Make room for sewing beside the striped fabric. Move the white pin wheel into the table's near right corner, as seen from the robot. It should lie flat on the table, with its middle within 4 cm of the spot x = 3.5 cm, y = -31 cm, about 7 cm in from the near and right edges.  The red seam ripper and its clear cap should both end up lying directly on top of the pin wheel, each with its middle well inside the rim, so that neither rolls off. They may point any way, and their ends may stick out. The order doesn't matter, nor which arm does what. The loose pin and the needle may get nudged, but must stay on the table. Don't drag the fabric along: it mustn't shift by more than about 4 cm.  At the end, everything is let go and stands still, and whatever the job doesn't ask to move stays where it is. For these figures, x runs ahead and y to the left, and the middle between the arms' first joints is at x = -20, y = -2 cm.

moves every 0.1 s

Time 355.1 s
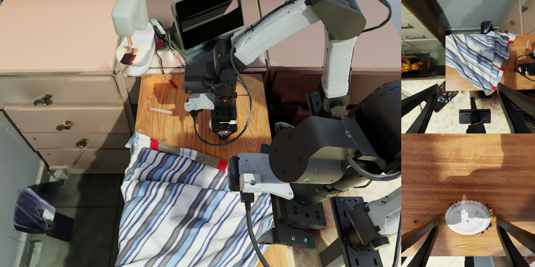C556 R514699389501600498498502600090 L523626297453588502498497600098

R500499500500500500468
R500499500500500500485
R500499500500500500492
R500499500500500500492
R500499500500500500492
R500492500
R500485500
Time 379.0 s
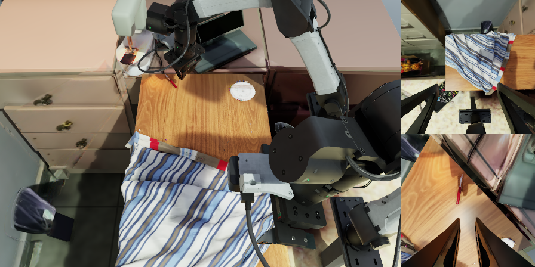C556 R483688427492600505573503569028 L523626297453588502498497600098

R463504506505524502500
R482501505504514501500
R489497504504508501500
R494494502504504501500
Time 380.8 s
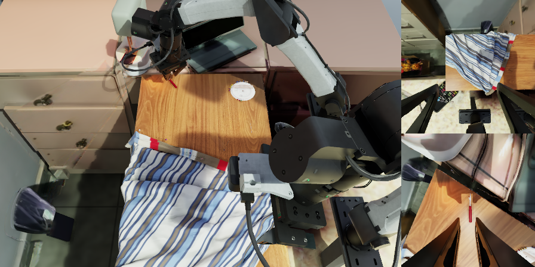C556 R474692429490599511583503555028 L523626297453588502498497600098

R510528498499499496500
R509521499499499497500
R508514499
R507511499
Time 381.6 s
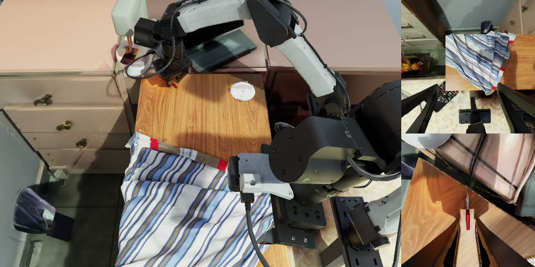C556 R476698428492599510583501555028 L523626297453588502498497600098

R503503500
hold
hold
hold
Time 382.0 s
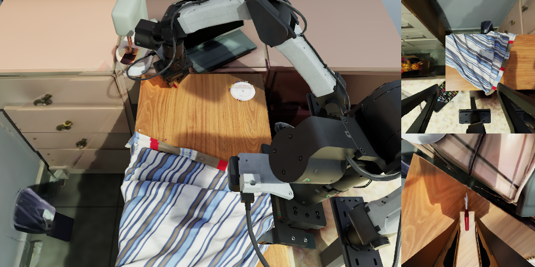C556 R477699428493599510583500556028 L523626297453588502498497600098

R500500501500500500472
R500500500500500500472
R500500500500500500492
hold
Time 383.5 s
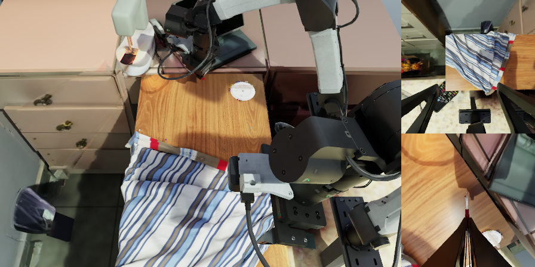C556 R500687424492599507557498582006 L523626297453588502498497600098

R564490486499457502496
R563495486498457503496
R562498486498456504496
R551505487499463504496
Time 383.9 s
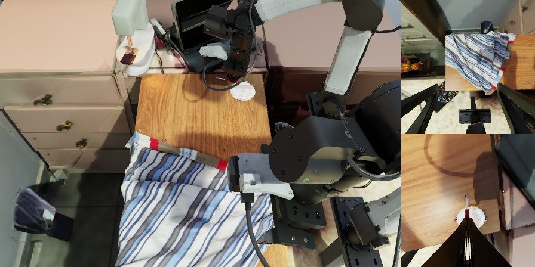C556 R524688421491600502521500598006 L523626297453588502498497600098

R541512488499470505496
R525516491499481504496
R515516493498489503496
R504511495498494503496
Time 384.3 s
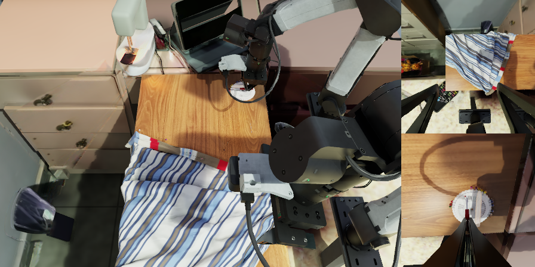C556 R534695419490599500502500600006 L523626297453588502498497600098

R500507496498497503496
R498504497498498503496
R498504497498499503496
R499502497498499502496
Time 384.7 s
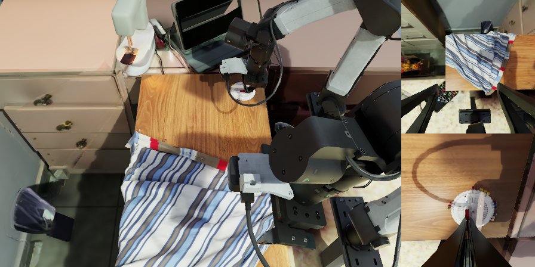C556 R534697419488599501500499600006 L523626297453588502498497600098

R499501497
R499499497
R498499497
R498499497
R498499497
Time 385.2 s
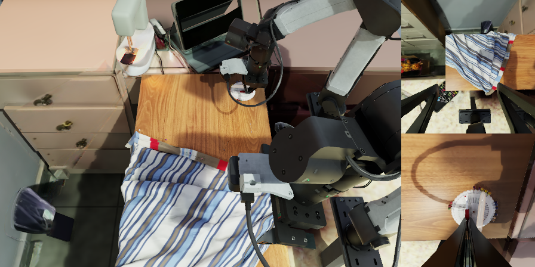C556 R534697418488599500499500600006 L523626297453588502498497600098

R499499498
R499499499
hold
hold
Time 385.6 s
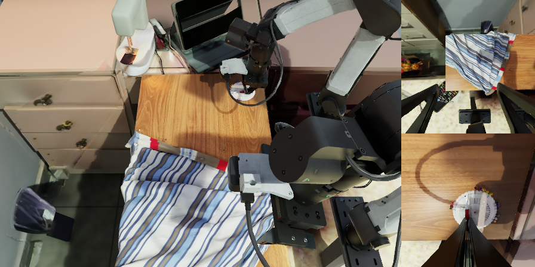C556 R534697418487599499499501600006 L523626297453588502498497600098

hold
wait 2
R500499500500501500514
R500499500500501500513
R500496500500500500509
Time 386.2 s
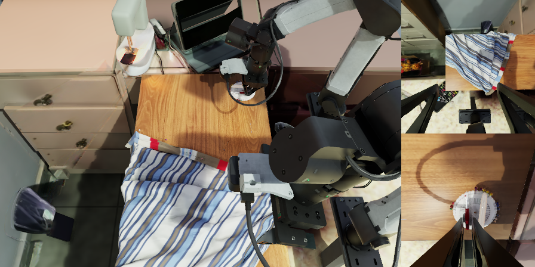C556 R534697418487599498499502600018 L523626297453588502498497600098

R500494500
R499485500
R497477501
R492463503502501505500
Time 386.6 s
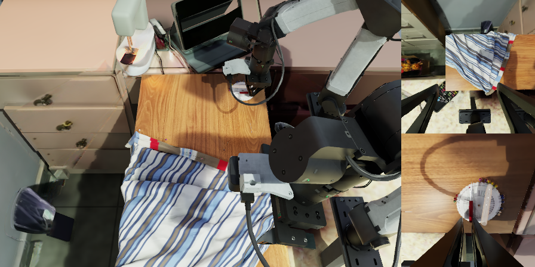C556 R537696416492600496500504600018 L523626297453588502498497600098

R488453505503501508500
R491444501503500512500
R493439497502500515500
R494446495502500514540
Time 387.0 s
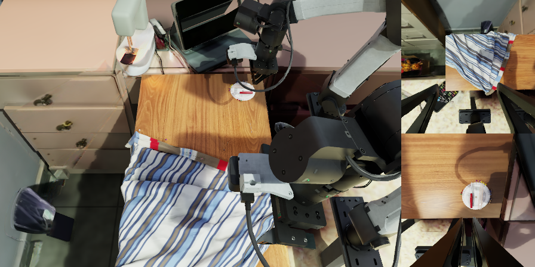C556 R538679415483599497500503600028 L523626297453588502498497600098

R493456495502500512540
R494473498501500507540
R494483500501500505540
R494488501501500504530
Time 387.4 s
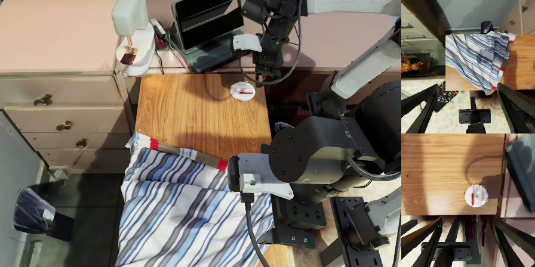C556 R538673414478598498499502600092 L523626297453588502498497600098

R494489501501500503511
R494489501501500503500
R494489501501500503500
R495491501501501503500
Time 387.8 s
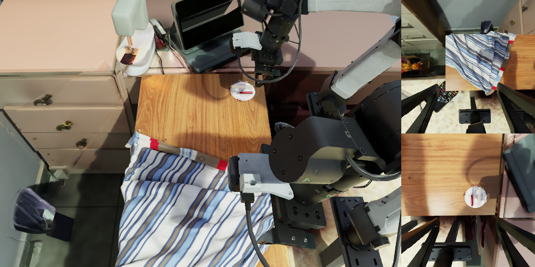C556 R537672414477597498499502600098 L523626297453588502498497600098

R497495500
R499497500
hold
hold
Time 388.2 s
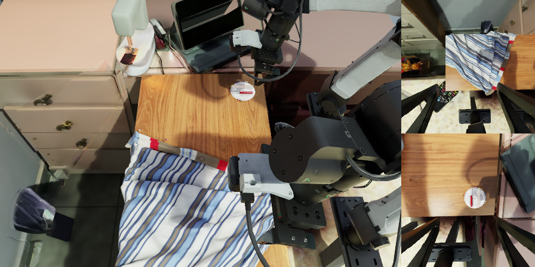C556 R536671415475597499500501600098 L523626297453588502498497600098

hold
hold
hold
hold
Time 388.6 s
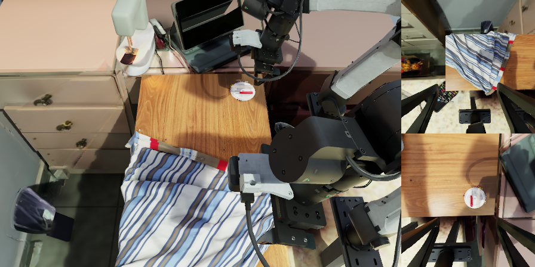C556 R536671415475597499501501600098 L523626297453588502498497600098

hold
hold
hold
hold
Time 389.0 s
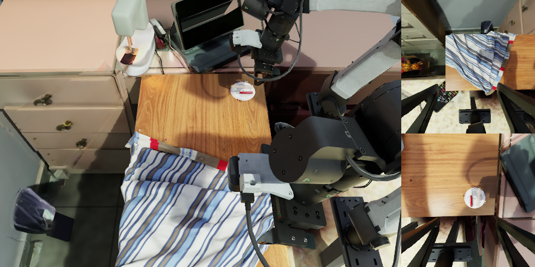C556 R536671415475597499501501600098 L523626297453588502498497600098

hold
hold
hold
hold
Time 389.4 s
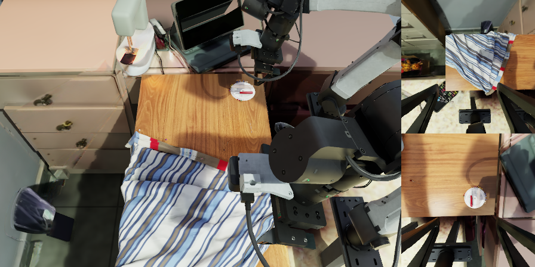C556 R536671415475597499501501600098 L523626297453588502498497600098

done
